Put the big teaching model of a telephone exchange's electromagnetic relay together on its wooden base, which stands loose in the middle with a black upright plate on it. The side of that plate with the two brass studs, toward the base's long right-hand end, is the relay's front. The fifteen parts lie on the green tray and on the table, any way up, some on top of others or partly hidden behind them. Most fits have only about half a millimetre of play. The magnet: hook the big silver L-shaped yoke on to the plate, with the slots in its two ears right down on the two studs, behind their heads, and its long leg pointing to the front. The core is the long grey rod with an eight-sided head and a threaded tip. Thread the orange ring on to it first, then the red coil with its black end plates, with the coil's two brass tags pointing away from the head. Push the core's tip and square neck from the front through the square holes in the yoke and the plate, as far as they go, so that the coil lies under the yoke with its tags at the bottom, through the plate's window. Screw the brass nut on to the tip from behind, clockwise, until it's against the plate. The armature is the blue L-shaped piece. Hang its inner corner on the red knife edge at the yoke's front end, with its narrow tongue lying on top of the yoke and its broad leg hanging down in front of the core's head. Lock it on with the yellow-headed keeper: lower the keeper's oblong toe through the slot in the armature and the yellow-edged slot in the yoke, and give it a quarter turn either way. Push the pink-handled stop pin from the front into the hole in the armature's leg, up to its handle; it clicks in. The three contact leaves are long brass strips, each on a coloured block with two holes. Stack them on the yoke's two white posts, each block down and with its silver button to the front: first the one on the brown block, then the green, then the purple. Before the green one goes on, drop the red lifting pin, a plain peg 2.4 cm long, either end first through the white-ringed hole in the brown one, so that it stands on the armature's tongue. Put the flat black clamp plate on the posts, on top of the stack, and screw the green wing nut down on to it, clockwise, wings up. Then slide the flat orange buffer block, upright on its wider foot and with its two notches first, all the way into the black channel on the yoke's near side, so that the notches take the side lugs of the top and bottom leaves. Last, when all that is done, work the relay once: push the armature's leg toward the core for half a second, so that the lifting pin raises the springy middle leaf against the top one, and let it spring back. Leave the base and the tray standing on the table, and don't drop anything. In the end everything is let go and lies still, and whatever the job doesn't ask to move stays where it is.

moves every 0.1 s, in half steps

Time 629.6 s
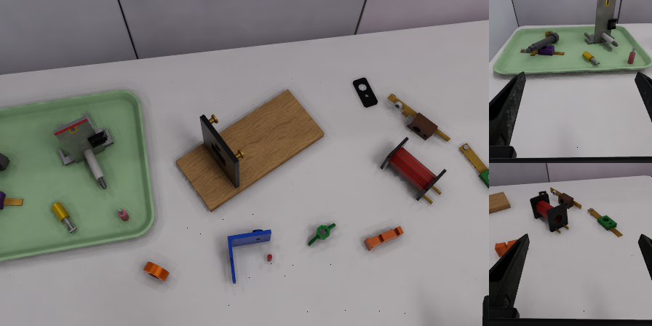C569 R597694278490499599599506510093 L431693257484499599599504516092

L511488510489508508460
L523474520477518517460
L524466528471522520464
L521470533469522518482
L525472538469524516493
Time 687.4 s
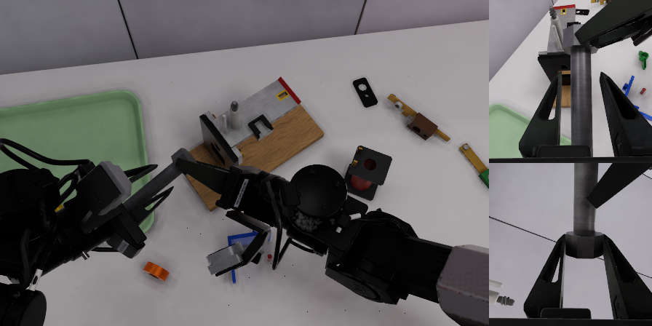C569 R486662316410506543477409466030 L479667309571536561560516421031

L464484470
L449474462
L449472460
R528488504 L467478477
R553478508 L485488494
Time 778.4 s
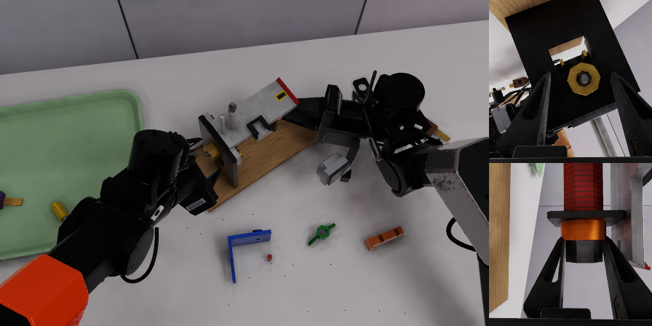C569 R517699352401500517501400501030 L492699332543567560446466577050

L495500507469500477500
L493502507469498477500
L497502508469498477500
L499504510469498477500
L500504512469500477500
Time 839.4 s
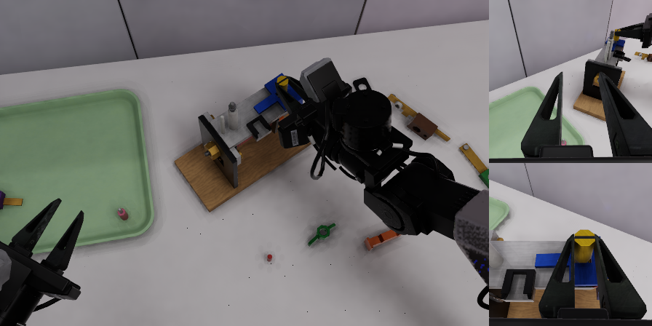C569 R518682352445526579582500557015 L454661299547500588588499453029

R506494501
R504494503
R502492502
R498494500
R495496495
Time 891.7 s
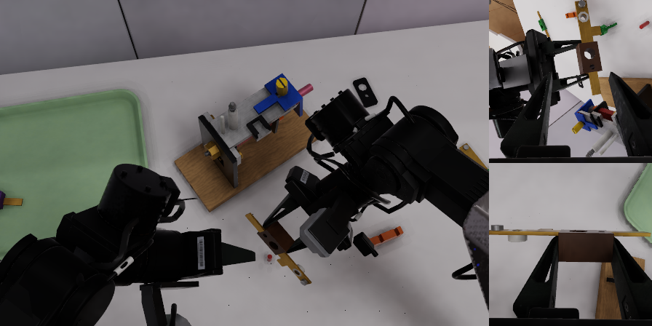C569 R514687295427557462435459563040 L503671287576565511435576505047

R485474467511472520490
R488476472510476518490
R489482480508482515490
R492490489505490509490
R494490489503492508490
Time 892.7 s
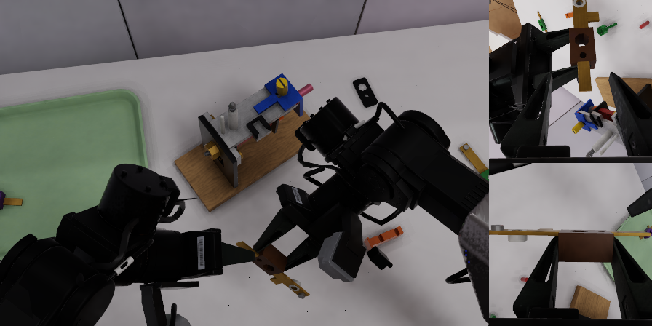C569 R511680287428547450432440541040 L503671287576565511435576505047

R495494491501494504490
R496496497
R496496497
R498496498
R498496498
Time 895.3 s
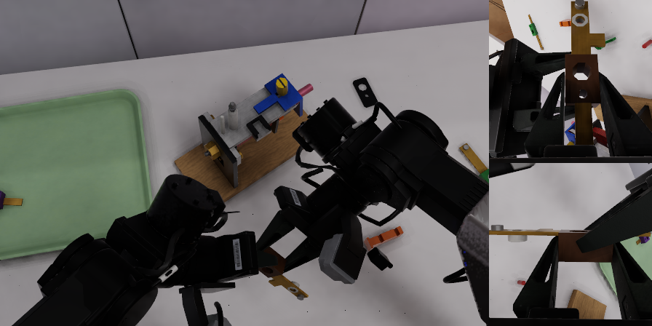C569 R510680287428547448432439540040 L512680287574567510433574497026

L500500500500500500475
L500500500500500500475
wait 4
R500500500500500500515
R500500500500500500515
R500500500500500500513
hold
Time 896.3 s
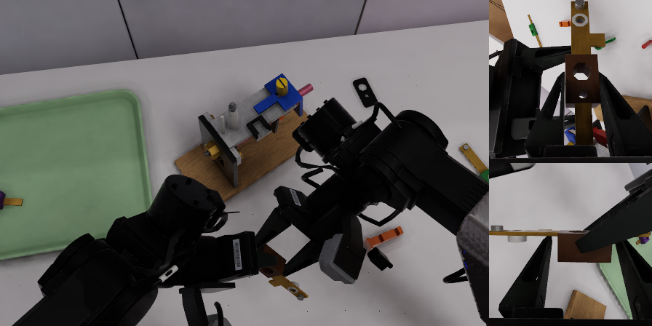C569 R510680287428546448432439540053 L512680287574567510433574497026

hold
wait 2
R518490513502506502500
R534478527503510505500
R546470533505512507500
R544466531503512507500
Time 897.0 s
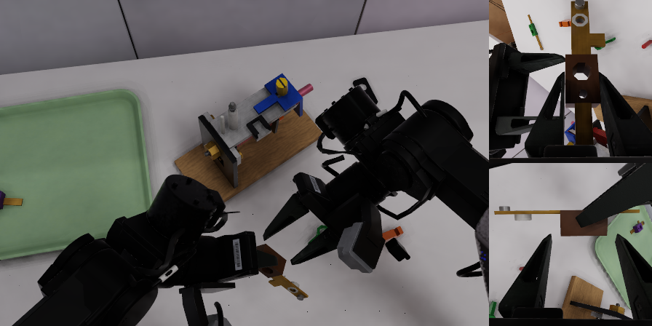C569 R516677291424545453436437543054 L512680287574567510433574497026

R543472523495522509500 L495492518489488494490
R542480518486532514500 L491484533479476489490
R547482509484534516500 L488482543478472487490
R550476505485532516500 L488484543476472486490
R550476505487532516500 L487482545476472486490
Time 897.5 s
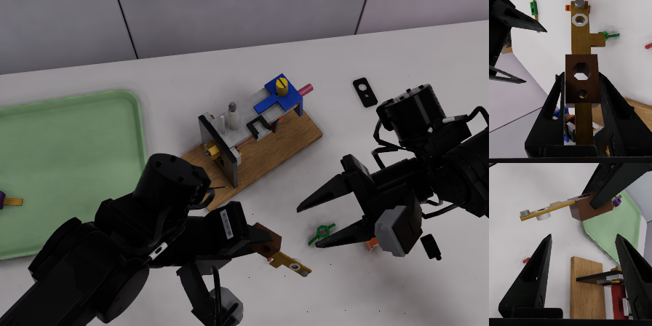C569 R525673297410531470457439566054 L510677294577562514443577470026

R549478507487534516500 L489482547478472487490
R549480507485534516500 L489484545478474487490
R548478505487534516500 L488486543478474487490
R547480507488534514500 L488486543478472487490
R547482507490534515500 L488486543478472487490
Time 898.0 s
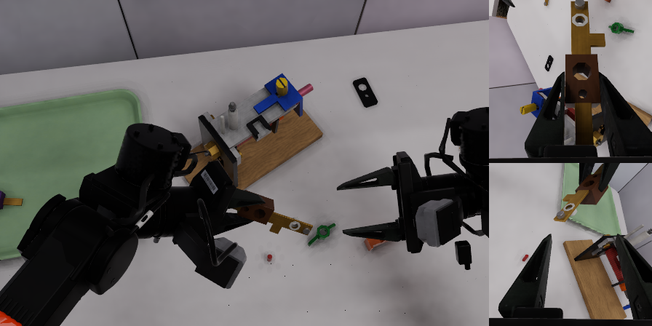C569 R536670301401516496488448585054 L508673303580556520463573442026

R547482507488534514500 L490486543478474487490
R547484507488534514500 L488488543478474487490
R545484509488534514500 L488490543478472487490
R545486509488534514500 L488492543476472486490
R545488509486534514500 L488492543478472487490
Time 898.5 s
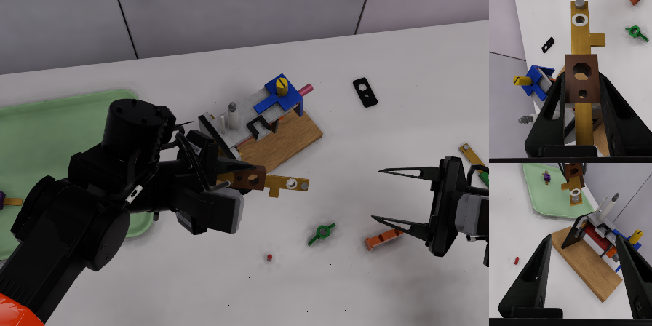C569 R546666305403505524520463591054 L506670312581552528488560421026

R545488509486534514500 L488494543477472489490
R545486511486534514500 L488496543477472489490
R545486511486534514500 L490496543478474487490
R545486511486534514500 L488500543478474487490
R543488508486534514500 L488500543478472487490
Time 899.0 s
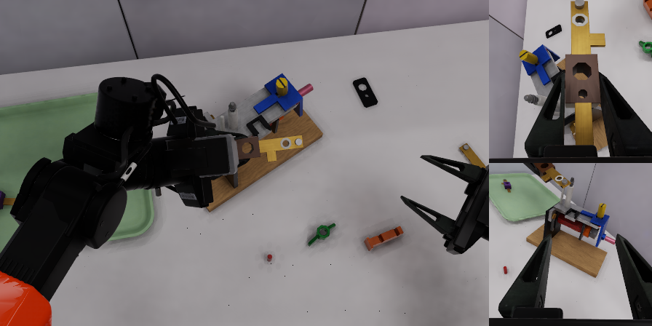C569 R557664309414500551550482584054 L504669321579549535514541410026

R543488508484534514500 L488502543477472489490
R543488508484534514500 L488502543477472489490
R545484511484534512500 L488506543475472488490
R541484508486530512500 L488508539477474489490
R526486504493520509500 L490508527487484494490
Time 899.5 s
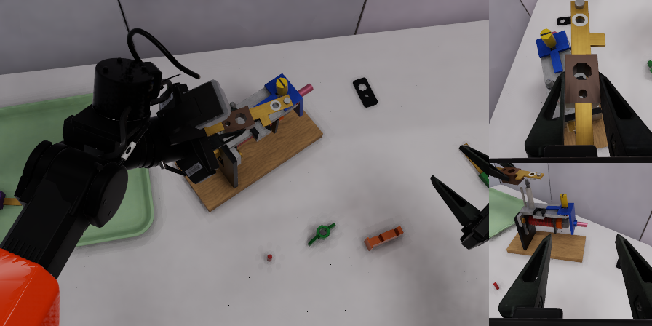C569 R567662313431501573573500569054 L503669330575549543538520410026

R510490498500508502500 L491506523487486494490
R504496499 L490504525485482492490
R502496500 L490502527487482492490
L493502517493490495490
L494502515494492497490
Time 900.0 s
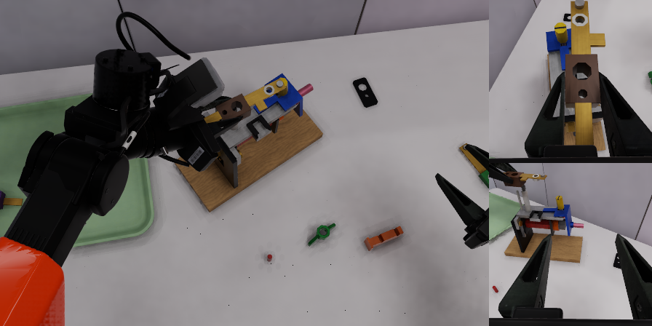C569 R567661313433501574574501567054 L502670334573550546549509413026

L493500517490488497490
L491500519491488495490
L491502519491488495490
L491504519491488495490
L494502513494492497490
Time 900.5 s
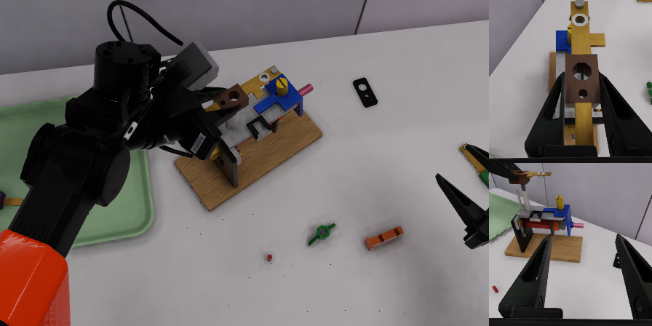C569 R567661313433501574574501567054 L501670338571550549557500418026

L495502507
L495500503
L495498503
L496498501
L496498501
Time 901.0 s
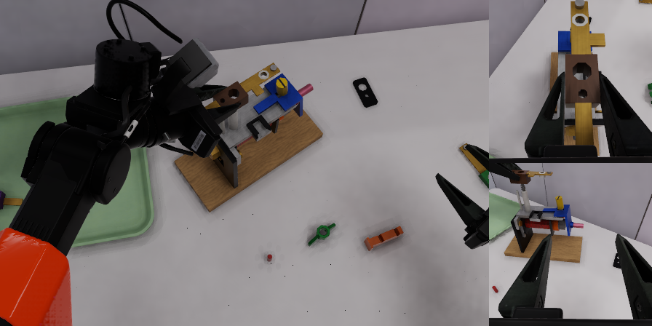C569 R567661313433501574574501567054 L501670338571551549558499418026

L496500501
L496502501
hold
hold
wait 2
L503500494502502498490
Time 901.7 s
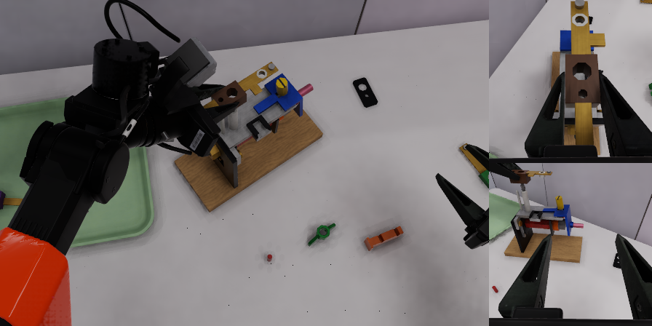C569 R567661313433501574574501567054 L500670338570551550558499418026

L506498489
L501500492
L498502498
L498510498
L498514498
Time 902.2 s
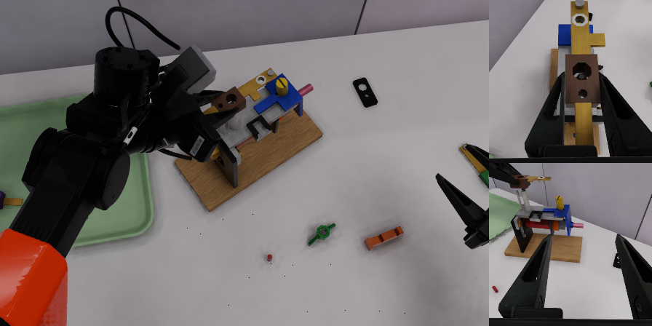C569 R567661313433501574574501567054 L500673338570551550558499419026

L498512498
L498510500
L498506500
L496504499
L501504496
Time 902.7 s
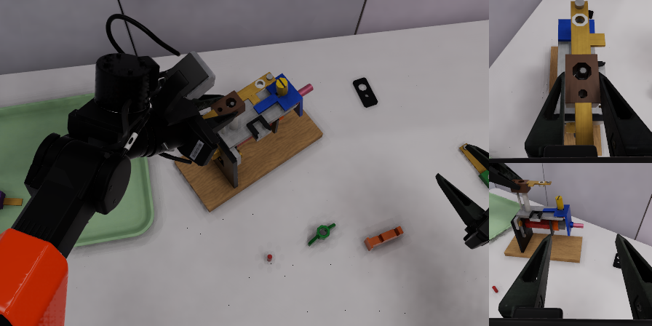C569 R567661313433501574574501567054 L500675337571550550558500419026

L505504495
L507506497
L508508501
L506508503
L501508504
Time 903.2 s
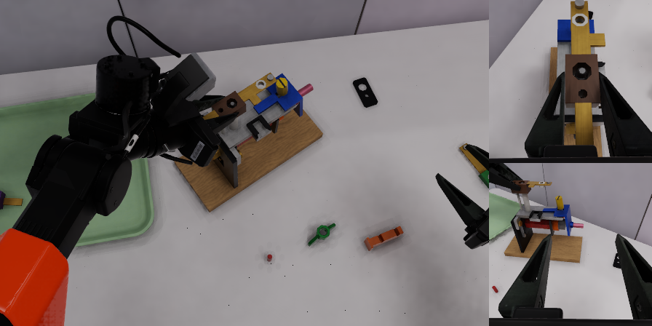C569 R567661313433501574574501567054 L500676338571549550558500418026

L498504502
L496500497
L497500495
L501500494
L503504494
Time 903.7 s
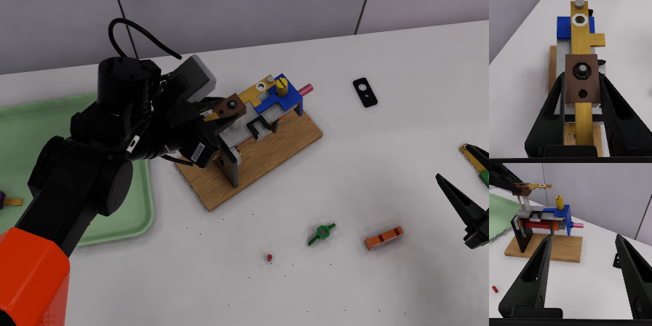C569 R567661313433501574574501567054 L500677337571549550558500418026

L507508497
L502508500
L500508502
L500504502
hold
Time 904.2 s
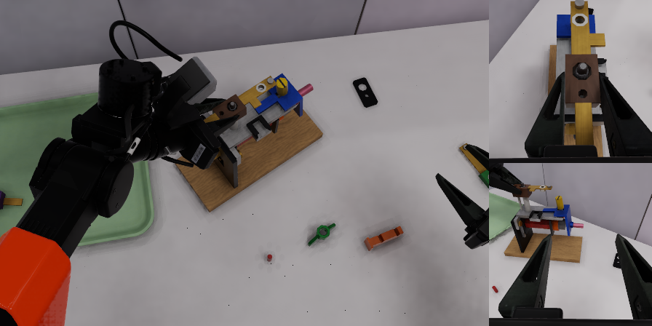C569 R567661313433501574574501567054 L500678337571550550558500418026

hold
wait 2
L500514500
L498526500
L498534500
L500528500
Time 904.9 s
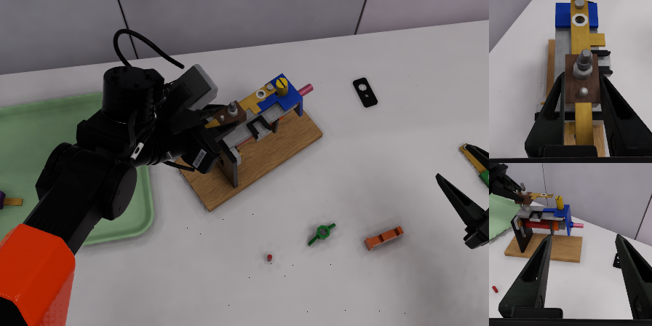C569 R567661313433501574574501567054 L500684337571550550558499418026

L500522500
L500518500
L502512500
L502510500
L502512500
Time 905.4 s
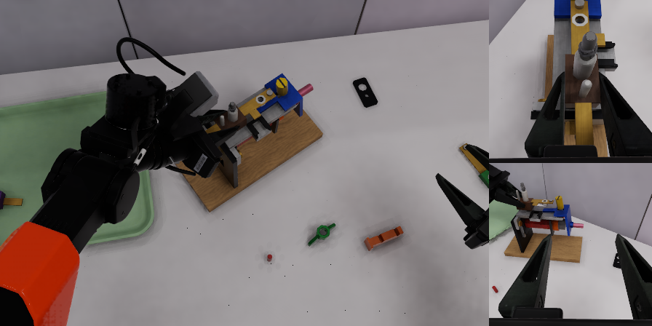C569 R567661313433501574574501567054 L500687337571550550558499418026

L500514500
L500512500
L500506500
hold
hold
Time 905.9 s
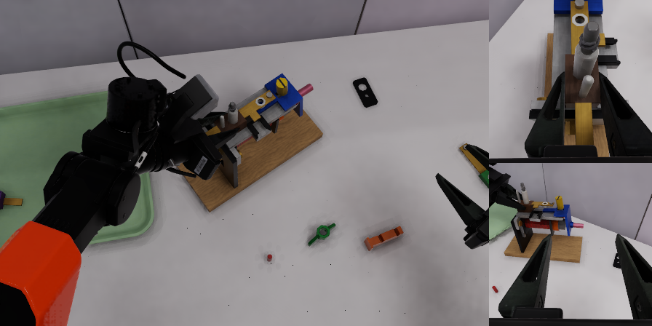C569 R567661313433501574574501567054 L500689338571550550558500418026

hold
L500502500500502500515
L500502500500502500515
L500502502500500500513
hold
hold
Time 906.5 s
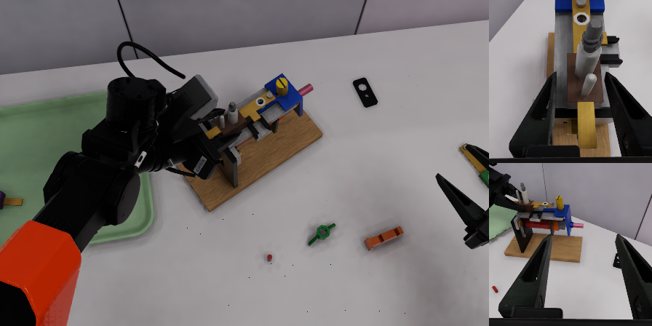C569 R567661313433501574574501567054 L500689338571550550558500418040

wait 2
L486486486
L470472473
R481524489497498495488 L461466474
R462546480493496491488 L465466479
R452558471490490488493 L471474479
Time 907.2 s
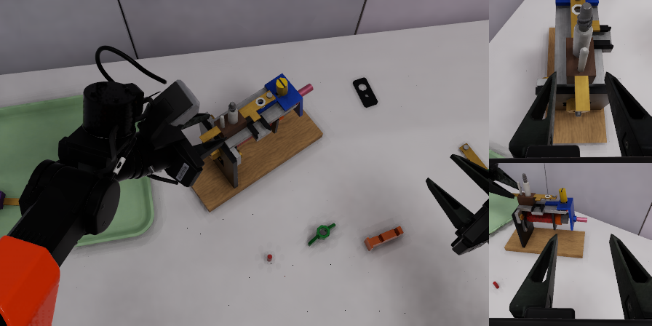C569 R563665311433505574574500567043 L494685333571550550557500418040

R465544477491492493500 L480482485
R465546479491494493500 L489488492
R457554477490494488500 L494494497
R450562472488492488500
R464546481491494491500
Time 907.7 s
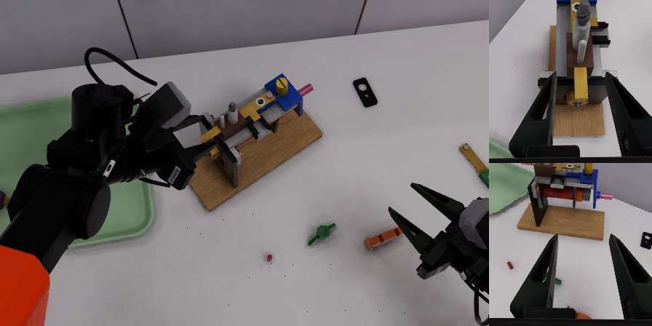C569 R554676305430515570571498571043 L492683332571549550557500418040

R464550481489492490500
R459556480487494490500
R451566475486492488500
R466550483489494490500
R464552483489494490500
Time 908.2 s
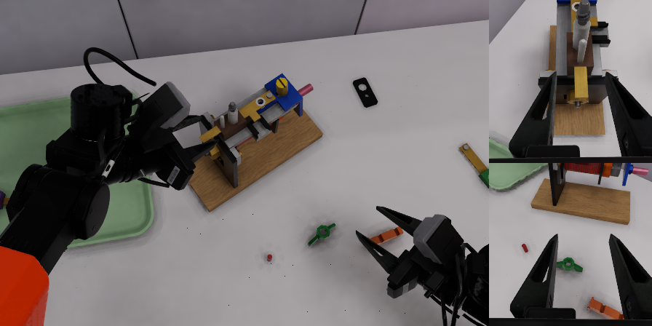C569 R545686301429525566568498573043 L492683332571549550557500418040

R459558478487494490500
R452570471484492485500
R466554481488496488500
R464554481490494488500
R459558478490494488500
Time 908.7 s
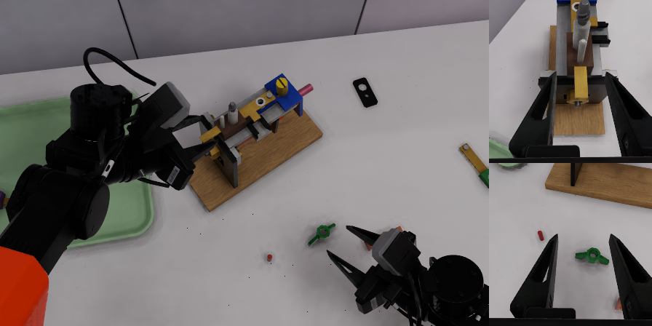C569 R536697296429535561565499576043 L492683332571549550557500418040

R453568473486492486500
R466556481490494486500
R472548486492496489500
R474540486491498491500
R476540486493496491500
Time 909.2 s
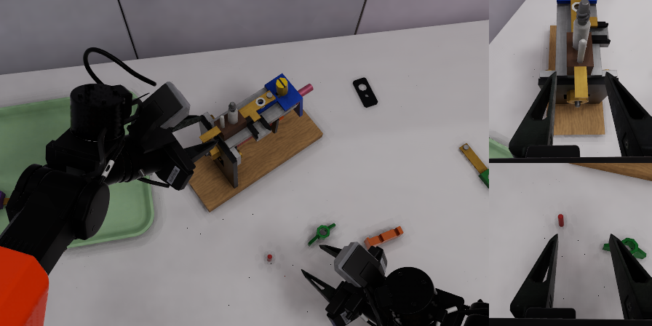C569 R529707292430544556562500578043 L492683332571549550557500418040

R479532489495496493500
R483526491495498493500
R485522492495498495500
R487518494
R489518492497498495500
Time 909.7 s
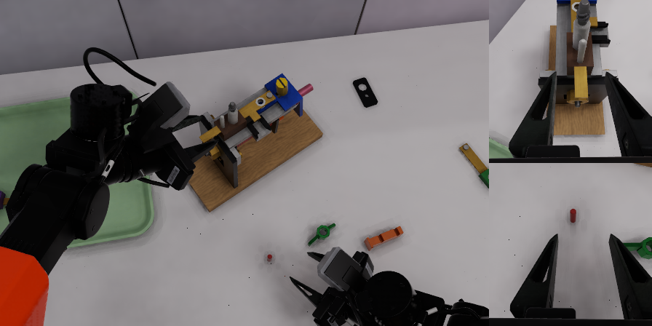C569 R525711290431548554561500579043 L492683332571549550557500418040

R489518492
R489516494
R493512495
R496510497
R498506498
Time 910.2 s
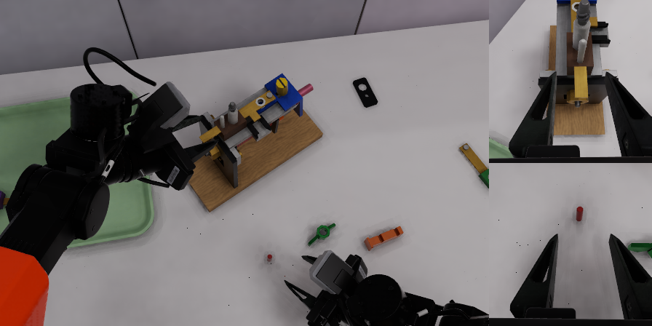C569 R524713289431549553561500579043 L492683332571549550557500418040

R498504498
hold
R500504498
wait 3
R484512512498494500487
R472522522500490500487
R474528528500494500493
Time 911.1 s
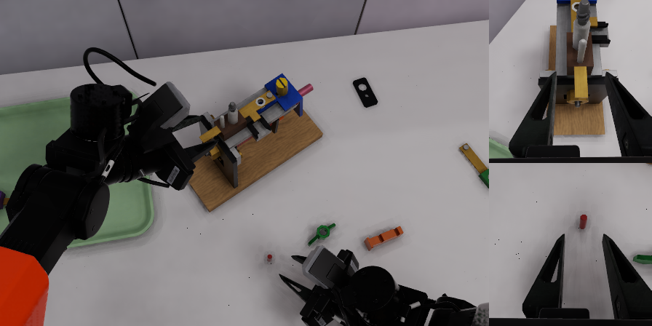C569 R520715291428548550558501582031 L492683332571549550557500418040

R476530523498496498500
R479526517
R482520513500496498500
R486516510
R488512510
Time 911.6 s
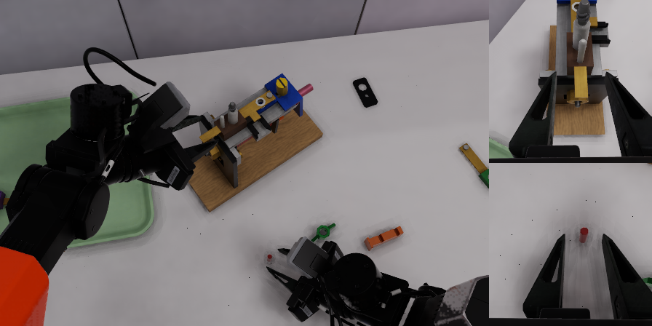C569 R516720295428549548556501583030 L492683332571549550557500418040

R488510510
R488508510
R488510510
R491508507
R495506503
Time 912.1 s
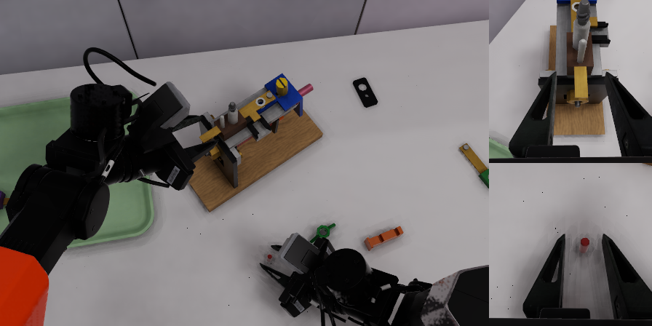C569 R514722296428550548556501583030 L492683332571549550557500418040

hold
R498498502500500500470
R498498502500500502470
R500498502502500502484
R500500502500500500495
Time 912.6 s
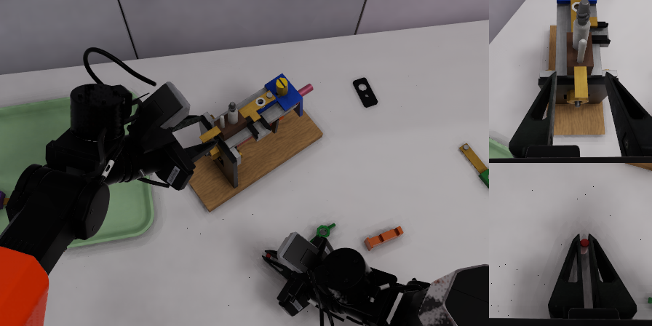C569 R513721297427548549556501583007 L492683332571549550557500418040

R502502500500500498495
R502500500500500500495
hold
hold
hold
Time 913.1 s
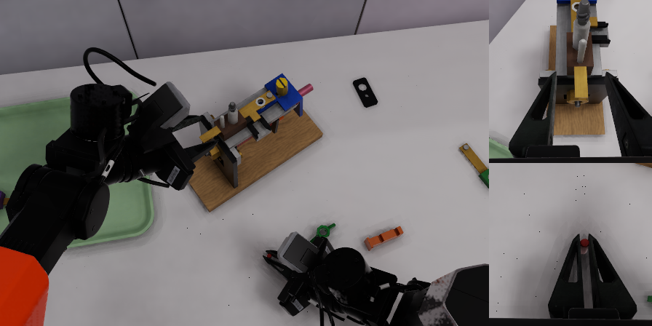C569 R513721297428549549556501583006 L492683332571549550557500418040

hold
R498468498 L466476483507488493500
R498436498 L430452465515474484500
R496414514503504505495 L422438456519472483500
R493406531507508507495 L432438454522478485500
R494416538505510505495 L440448457518480487500
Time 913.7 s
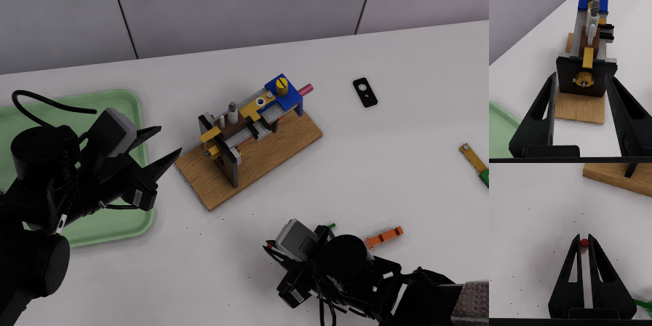C569 R513710299430551550558500582006 L479674325567535566570500429040

R495424546505512505495 L442456457516482486500
R495428550506514503495 L446458456518482488500
R494432554506514503495 L446460454518482488500
R493454535504510503495 L467472467511488492500
R495456536504510501495 L467476463511488492500
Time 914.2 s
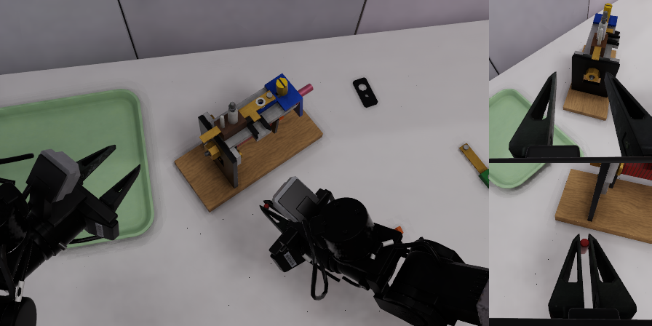C569 R512696310434548558565498576006 L468667316560522577579501439040

R496452544502512498495 L461476452516486488500
R492440555504514501495 L452474440518482488500
R493464535502508500495 L470478459513488494500
R495470536502508500495 L472478457513490492500
R495464546502510498495 L465480448516486488500
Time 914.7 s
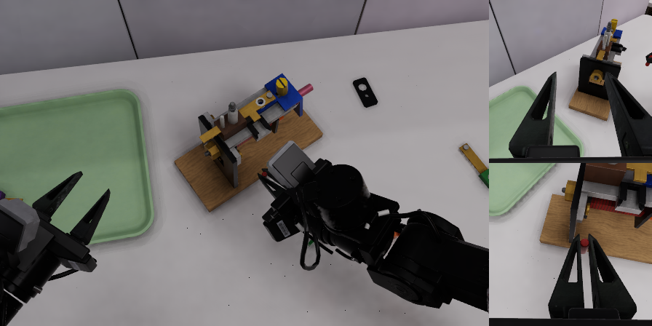C569 R511685319439547564571496570006 L459663306552508585585499448040

R493448560504512499495 L457480437518484488500
R494466540502506498495 L472482455513490492500
R493480546 L487488478507494497500
R495482558 L499496494
R496478568498500500495
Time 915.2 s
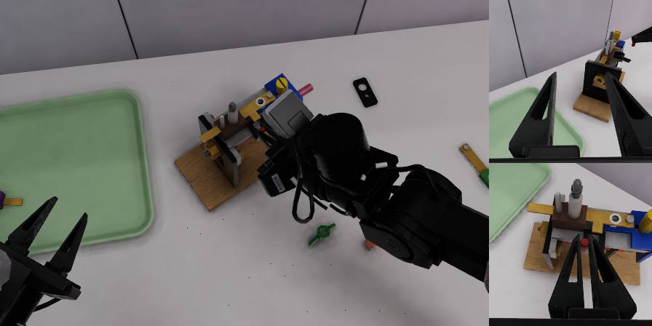C569 R510675332442546567574496568006 L455660299547500588588499453040

R495490546
R496508538496494499495
R497520534494488497495
R502520539494492497495
R502520531494494497495
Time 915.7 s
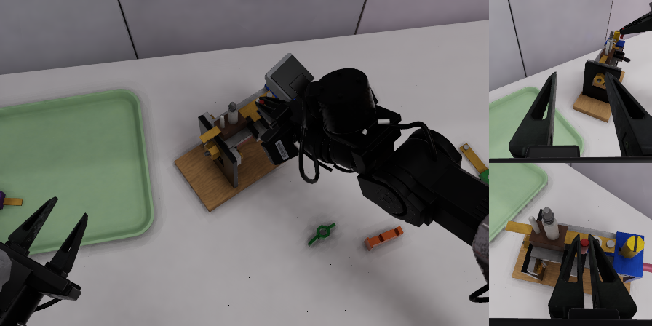C569 R510676341437548561569498572006 L455661299547500588588499453040

R501516522496494499495
R499514518498494500495
R500510516
R500510516498496498495
R500510516496494499495
